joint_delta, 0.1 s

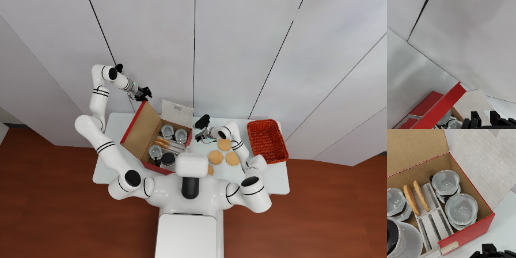R joints 42 115 -100 -95 40 88 -4, 383 -11 165, 29 42 -86, 77 -63 -5, 0. L joints -71 -53 115 46 -101 -92 -49, 483 258 391, 31 -30 -90, 52 -75 42, 22. Camera -180 -20 1355, 46 3 -89, 7 -100 1

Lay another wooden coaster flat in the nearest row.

R549519455519518457498500 L500500500500500500500501
